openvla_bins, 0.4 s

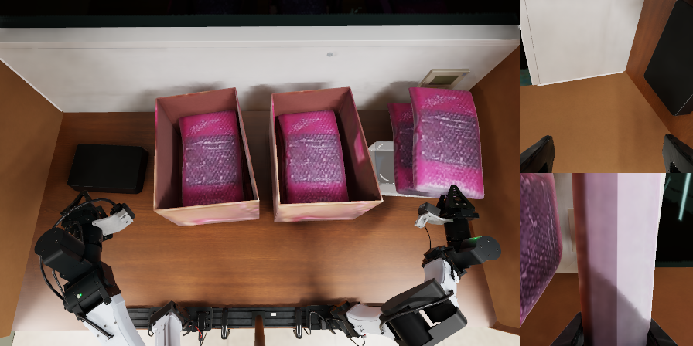R 546 50 846, 5 -94 34, 2 -34 -94, 30. L -420 75 733, -32 -67 67, 15 66 73, 62. Camera 1064, 0 -33 -94

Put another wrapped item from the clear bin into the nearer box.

107 123 102 128 128 128 0 128 128 128 128 128 128 166
